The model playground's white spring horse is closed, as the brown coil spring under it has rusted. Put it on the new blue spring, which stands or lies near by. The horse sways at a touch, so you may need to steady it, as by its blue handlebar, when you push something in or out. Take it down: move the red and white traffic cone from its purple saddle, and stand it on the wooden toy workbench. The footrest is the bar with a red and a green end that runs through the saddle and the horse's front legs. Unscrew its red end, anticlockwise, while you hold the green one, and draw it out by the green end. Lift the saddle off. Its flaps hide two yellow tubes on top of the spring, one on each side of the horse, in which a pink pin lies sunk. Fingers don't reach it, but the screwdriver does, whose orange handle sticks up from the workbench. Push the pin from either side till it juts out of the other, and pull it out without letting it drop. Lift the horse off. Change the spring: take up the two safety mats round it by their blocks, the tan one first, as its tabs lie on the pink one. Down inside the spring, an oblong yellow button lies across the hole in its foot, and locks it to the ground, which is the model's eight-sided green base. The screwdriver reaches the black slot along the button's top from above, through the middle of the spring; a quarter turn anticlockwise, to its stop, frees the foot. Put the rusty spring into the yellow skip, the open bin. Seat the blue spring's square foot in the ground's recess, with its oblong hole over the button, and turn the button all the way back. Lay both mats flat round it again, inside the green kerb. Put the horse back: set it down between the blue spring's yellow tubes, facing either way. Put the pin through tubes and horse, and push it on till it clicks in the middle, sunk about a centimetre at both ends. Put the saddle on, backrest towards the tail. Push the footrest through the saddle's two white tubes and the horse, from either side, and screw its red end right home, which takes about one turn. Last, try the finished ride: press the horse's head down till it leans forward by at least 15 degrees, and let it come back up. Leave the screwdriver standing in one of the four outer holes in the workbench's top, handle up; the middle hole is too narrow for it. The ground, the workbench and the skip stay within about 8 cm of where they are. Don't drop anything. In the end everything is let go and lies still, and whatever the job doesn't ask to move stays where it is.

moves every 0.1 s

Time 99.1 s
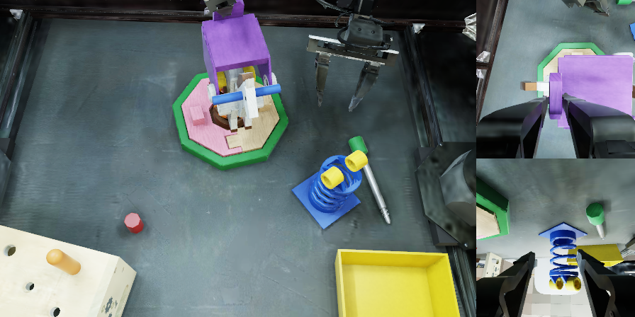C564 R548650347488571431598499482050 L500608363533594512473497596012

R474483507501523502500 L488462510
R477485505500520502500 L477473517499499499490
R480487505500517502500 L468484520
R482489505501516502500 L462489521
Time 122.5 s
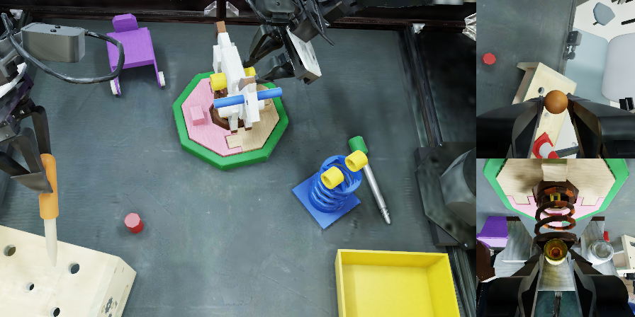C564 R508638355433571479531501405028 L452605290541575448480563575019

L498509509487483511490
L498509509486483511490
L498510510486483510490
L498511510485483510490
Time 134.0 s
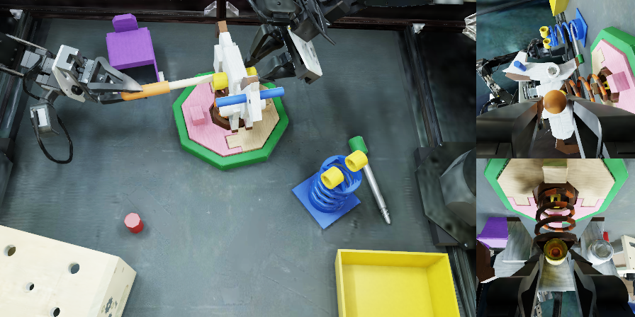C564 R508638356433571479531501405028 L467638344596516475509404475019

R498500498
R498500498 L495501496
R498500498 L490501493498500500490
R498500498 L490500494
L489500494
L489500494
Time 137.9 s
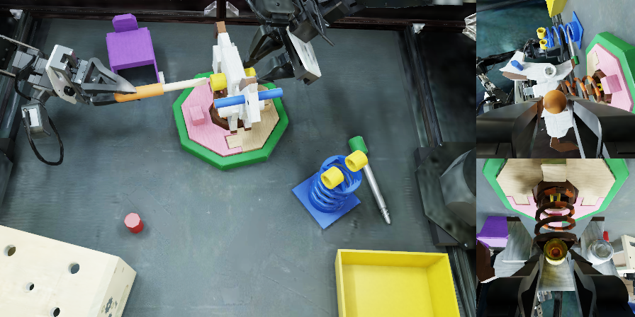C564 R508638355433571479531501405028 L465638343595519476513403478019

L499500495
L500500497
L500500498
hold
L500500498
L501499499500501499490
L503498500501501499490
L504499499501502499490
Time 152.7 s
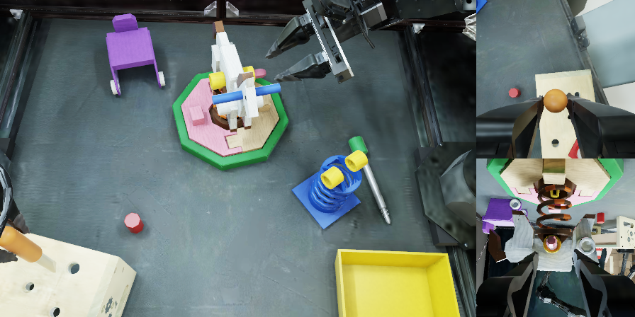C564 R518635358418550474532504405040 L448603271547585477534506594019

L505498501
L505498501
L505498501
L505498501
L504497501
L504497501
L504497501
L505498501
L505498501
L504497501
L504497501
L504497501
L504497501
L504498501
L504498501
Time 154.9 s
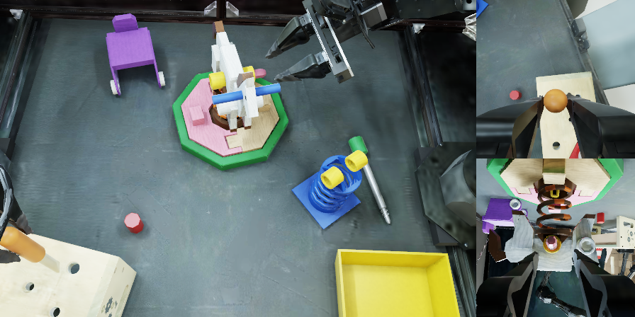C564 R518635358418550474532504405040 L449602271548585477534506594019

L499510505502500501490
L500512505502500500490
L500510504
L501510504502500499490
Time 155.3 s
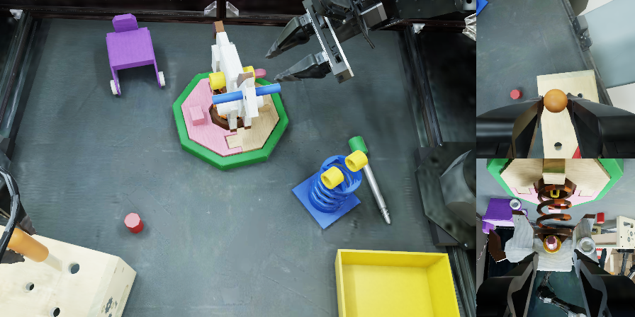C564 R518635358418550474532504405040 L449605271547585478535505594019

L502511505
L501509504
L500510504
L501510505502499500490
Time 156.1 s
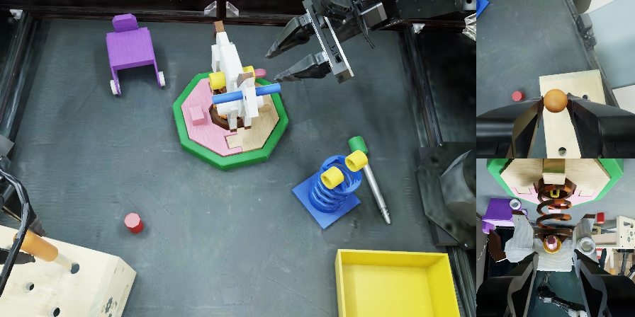C564 R518635358418550474532504405040 L450609272549585480535502594019

L499511503
L499512503
L499510503
L499508503
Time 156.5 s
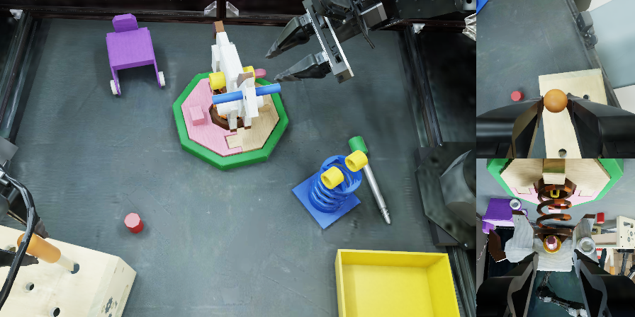C564 R518635358418550474532504405040 L450611272549585480535502594019

L499506503
L500502501500499500490
L501500499499499500490
L501498497498499499490
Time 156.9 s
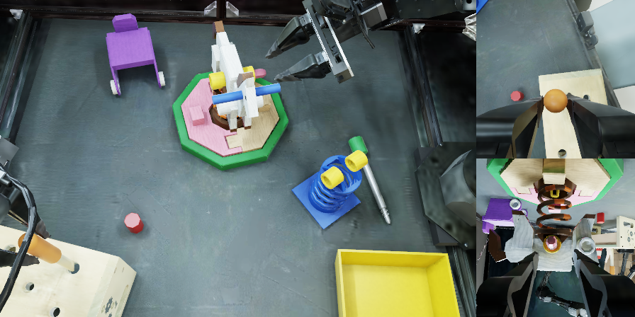C564 R518635358418550474532504405040 L450611272549585480535502594019

L501498498
L500498498
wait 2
L499501501500500501490
L499504503
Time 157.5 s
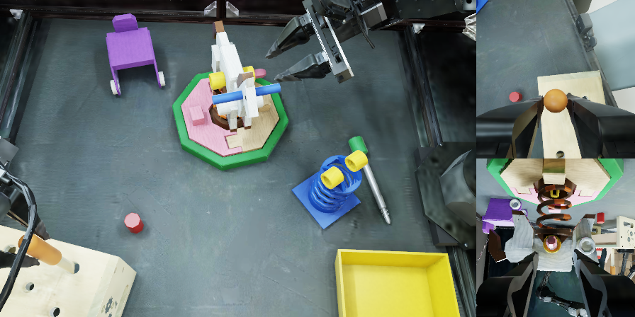C564 R518635358418550474532504405040 L450611271549584479534504594019

L498506504501499501490
L498506505
L498506505
L498506504501500501490
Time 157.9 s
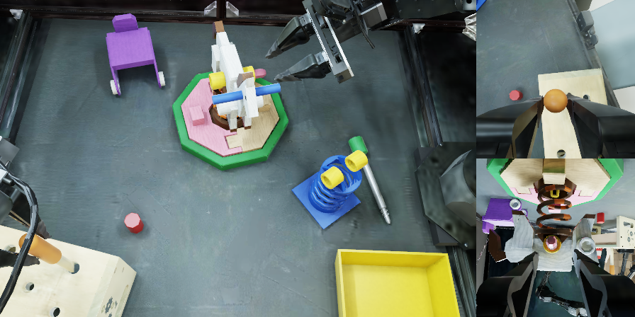C564 R518635358418550474532504405040 L450612272549585479534503594019

L499506503
L499506503
L500507503
L499508503
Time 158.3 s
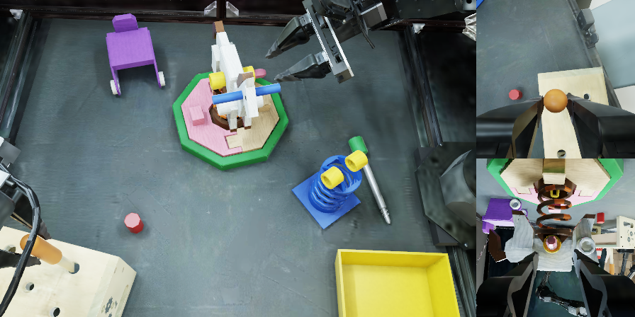C564 R518635358418550474532504405040 L450613272549585479534503594019

L500509503
L500510503
L500511503
L500512503
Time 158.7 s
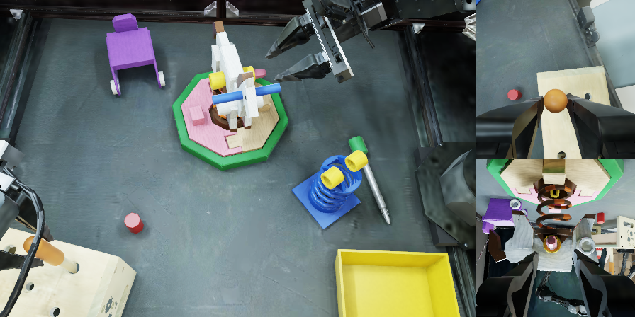C564 R518635358418550474532504405040 L450615272549585479534503594019

L500510503
L500511503
L500512503
L500510503
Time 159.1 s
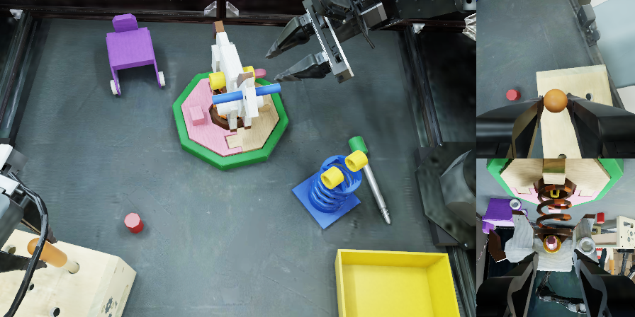C564 R518635358418550474532504405040 L450618272549585479535503594019

L500511503
L500512503
L500511503
L500511503
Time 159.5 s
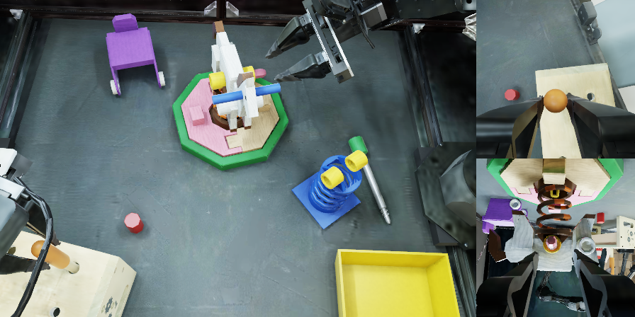C564 R518635358418550474532504405040 L450620272549585479535503594019

L500512503
L499511503
L500511503
L500512503
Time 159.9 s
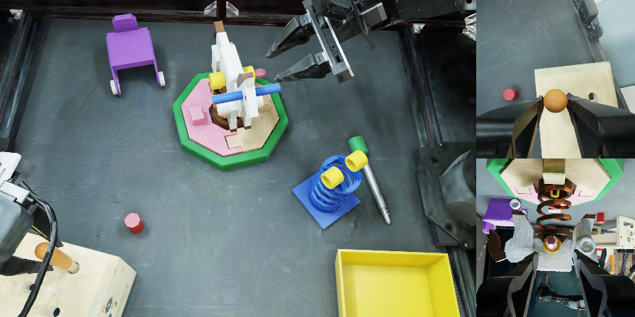C564 R518635358418550474532504405040 L450623272549585479534503594019

L499511503
L499511503
L500511503
L499511503
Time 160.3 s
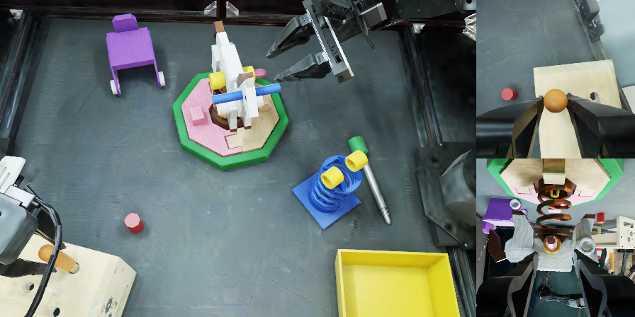C564 R518635358418550474532504405040 L450625272549585479534503594019

L499511503
L500512503
L500511503
L499511504
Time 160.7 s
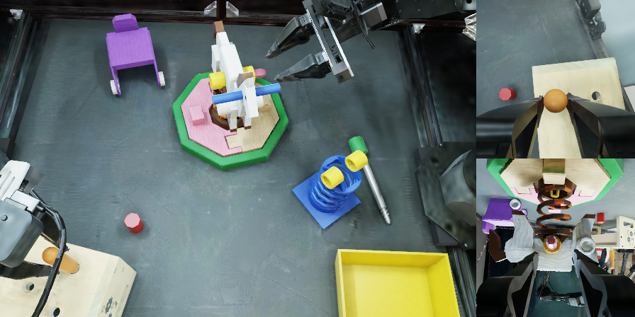C564 R518635358418550474532504405040 L450628272549585479535503594019

L499511504
L499511504
L500512504
L500512503
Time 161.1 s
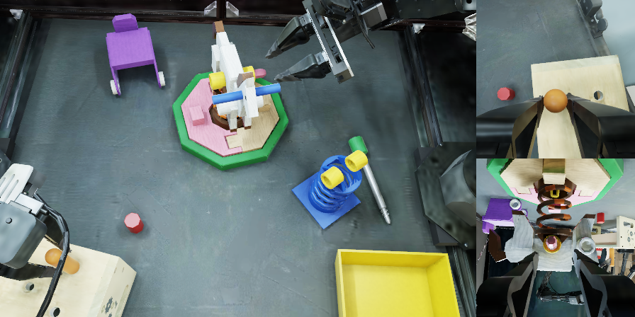C564 R518635358418550474532504405040 L450630272549585479535503594019

L500510503
L499508503
L500500500500500500490
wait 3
L500501500500500500524
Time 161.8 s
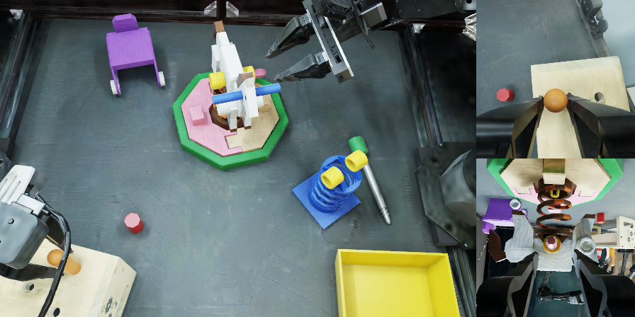C564 R518635358418550474532504405040 L450631272549584479534503594020

L500501500500500500524
L500501500500500500520
hold
hold
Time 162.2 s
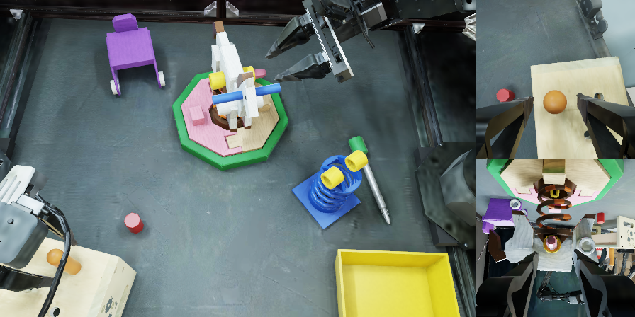C564 R518635358418550474532504405040 L450630272550584479535503594042

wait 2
L494486503
L490471505
L494457512500498498500
L499454518500497497500
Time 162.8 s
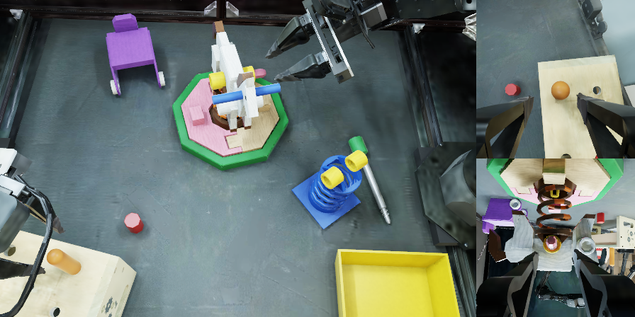C564 R518635358418550474532504405040 L448624274549585480533503594042

L508462526500495497500
L516470533500492497500
L520476536500491496500
L514482524499494497500
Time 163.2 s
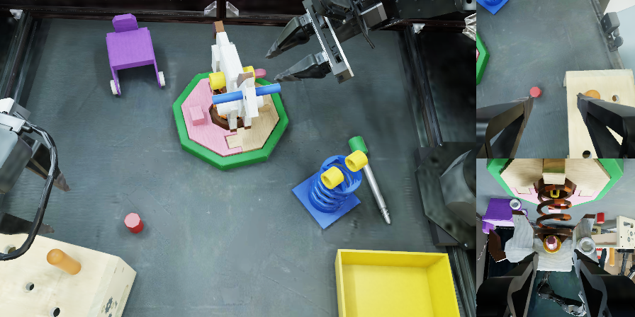C564 R518635358418550474532504405040 L452614284553583484527501596042

L515486524499494497500
L518489528500493497500
L523488537500491496500
L517491527500493497500
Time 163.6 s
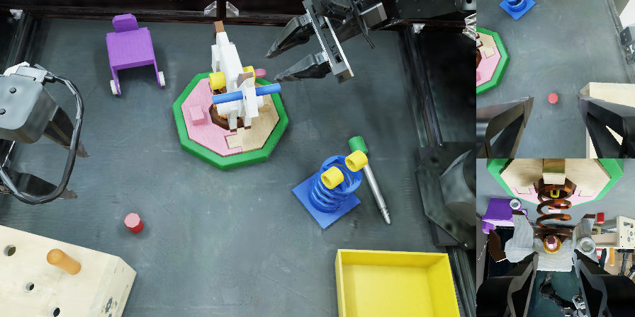C564 R518635358418550474532504405040 L458610295557581490518500598042

L518494527500493496506
L520496528500494496506
L523496537500492495500
L518496528500493496500
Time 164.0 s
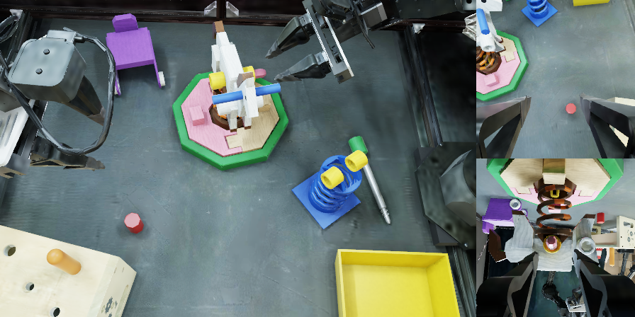C564 R518635358418550474532504405040 L464610304560580494511499599047

L518498527500493496500
L520499529500493496500
L523500538500491495500
L517499529500493496500
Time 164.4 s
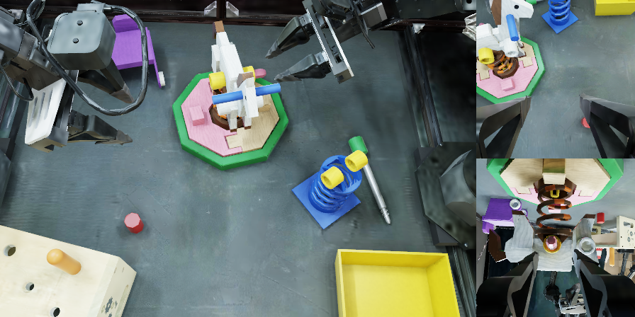C564 R518635358418550474532504405040 L471612316563577500501499600047

L517501527500494496500
L519502529500494496500
L523504536501492495500
L517502528500493496500
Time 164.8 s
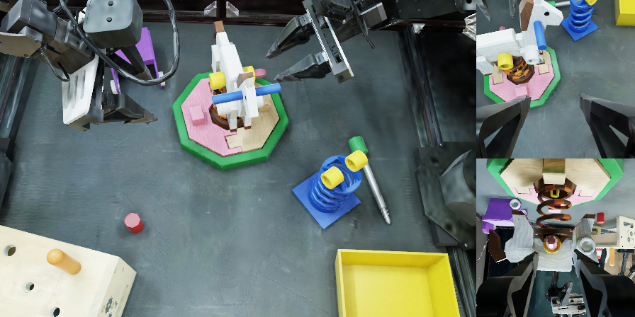C564 R518635358418550474532504405040 L477615325565575506493499600047

L517505527501494496500
L518508529501494496500
L521511534501493495500
L515507527500494496500
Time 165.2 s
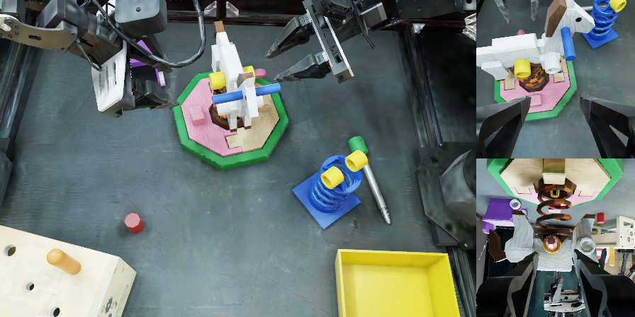C564 R518635358418550474532504405040 L483619334567573511486498599047

L514508524500495496500
L514509522501495496500
L513510522501495496500
L511508520501495496500
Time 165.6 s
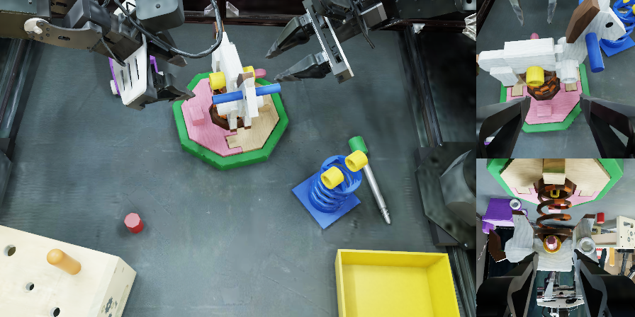C564 R518635358418550474532504405040 L488624341569571515481498598047

L507504514500496497500
L505504511500497498500
L505504510
L504503510
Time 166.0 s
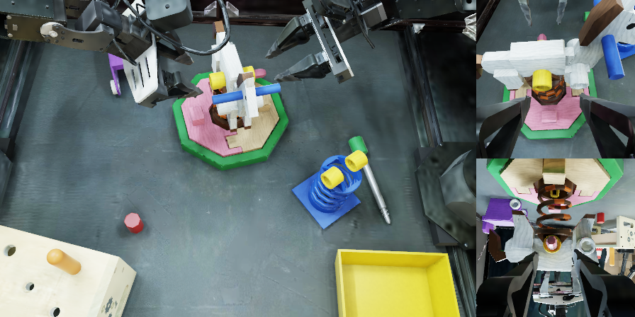C564 R518635358418550474532504405040 L490627344569571516478499598047

L504502509500498498500
L503502509500498498500
L503501508500498498500
L503501508500498498500
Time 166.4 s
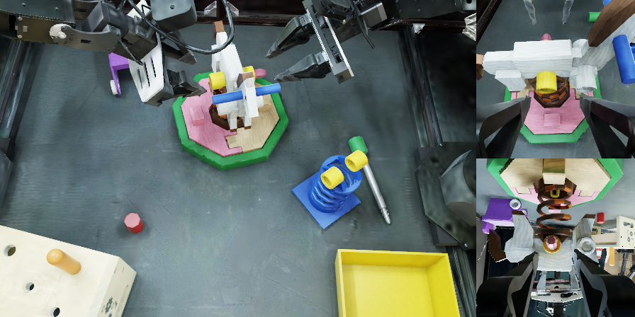C564 R518635358418550474532504405040 L491629346569570517477499597047

L502500507
L501499505
L500497504
L500496503
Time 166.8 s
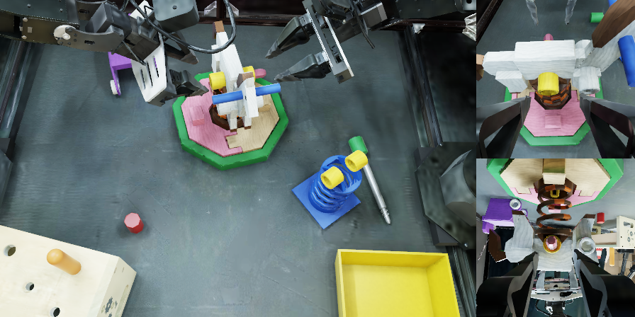C564 R518635358418550474532504405040 L492630347569570518476499597047

L499496503
L499496503
L499496503
L499496503
L499496503
L500496502
L500496501
L500496501
L500496501
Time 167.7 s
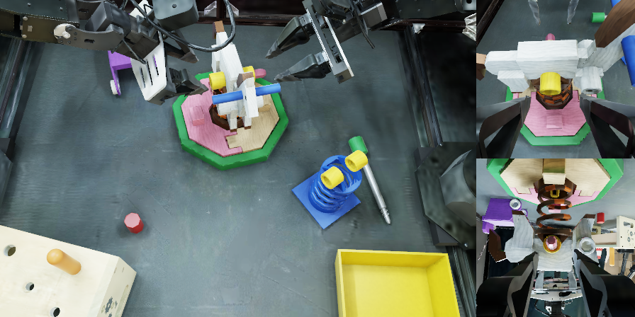C564 R518635358418550474532504405040 L491630348569570518476499597047

L500496501
L500496500
L500496500
L500497500
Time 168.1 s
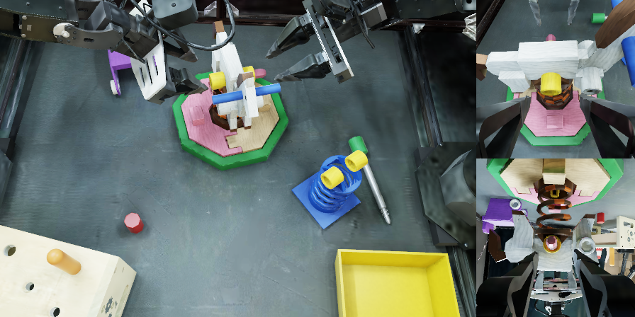C564 R518635358418550474532504405040 L491629348570569518475499597047

L501498500
L501498500
L501498500
L501498500
L500498500
L500498500
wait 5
L502508503500499499500
L505516506500499498500
L512518509501499497500
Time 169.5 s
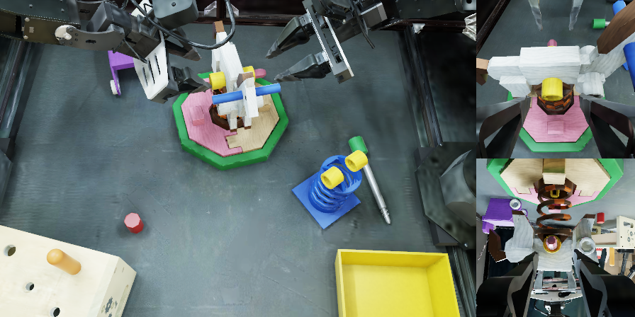C564 R518635358418550474532504405040 L493630349572567519475499597047

L516516509501499497500
L513510506
L512510504
L512510504
